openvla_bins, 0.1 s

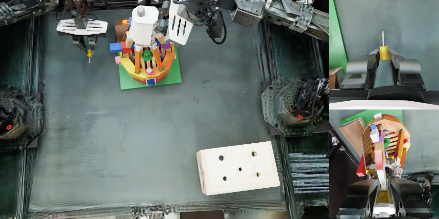R -15 -217 693, -49 8 87, -19 96 -20, 13. L -256 -198 904, -2 47 88, -100 -2 -1, 13. Camera 901, 0 -23 -97

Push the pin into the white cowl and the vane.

128 128 128 128 128 128 47 128 128 128 128 128 128 0
